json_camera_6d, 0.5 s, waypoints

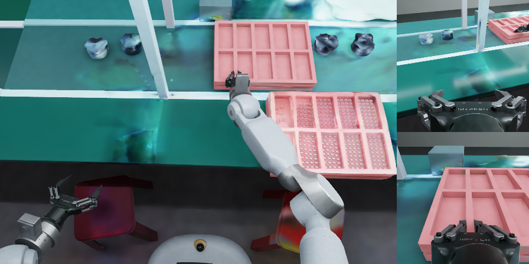R 152 -248 1142, 3 -59 80, 100 2 -2, 16. L -344 148 856, 23 -54 81, 96 25 -10, 102. Camera 1024, -2 -37 -93
{"right": {"position": [0.152, -0.248, 1.142], "rotation": [0.003, -0.804, -0.594, 0.999, 0.022, -0.024], "gripper": 0.016}, "left": {"position": [-0.344, 0.148, 0.856], "rotation": [0.151, -0.803, -0.576, 0.962, 0.255, -0.103], "gripper": 0.102}}

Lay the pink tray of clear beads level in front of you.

{"right": {"position": [0.151, -0.246, 1.148], "rotation": [-0.002, -0.805, -0.593, 0.999, 0.018, -0.027], "gripper": 0.040}, "left": {"position": [-0.344, 0.148, 0.856], "rotation": [0.151, -0.803, -0.576, 0.962, 0.255, -0.103], "gripper": 0.102}}
